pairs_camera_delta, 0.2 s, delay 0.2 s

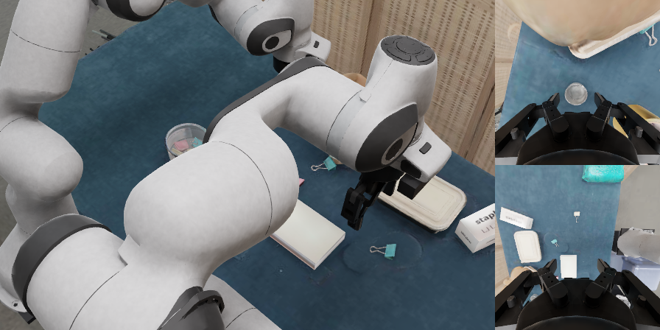R 200 68 1068, 0 65 76, -67 57 -48, 85. L 96 -160 1596, 0 63 78, -32 74 -60, 73. Camera 1178, 0 -63 -78

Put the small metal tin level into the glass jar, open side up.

L: position x=+1 y=+2 z=+1 rotation rx=+0.1 ry=+0.2 rz=-0.1
